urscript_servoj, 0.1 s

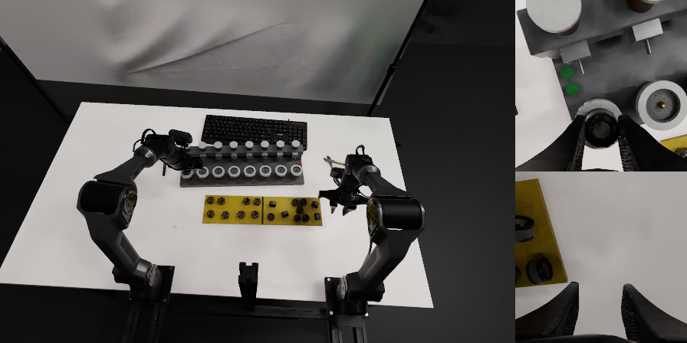R joints 2 104 -59 1 63 6, 267 -291 74, -19 2 -98, -12 -99 0, 33. L joints -7 104 -66 -4 43 8, 384 253 100, 27 -6 -96, -20 -98 0, 24. Camera -131 -20 983, 50 1 -86, 6 -100 2
servoj([0.0300, 1.8209, -1.0358, 0.0178, 1.0971, 0.1070]) # right
rq_move(170) # right
servoj([-0.1196, 1.8131, -1.1435, -0.0730, 0.7477, 0.1397]) # left
rq_move(193) # left

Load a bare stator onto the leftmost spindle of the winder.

rq_move(172) # right
servoj([-0.1181, 1.8166, -1.1370, -0.0665, 0.7472, 0.1402]) # left
rq_move(224) # left
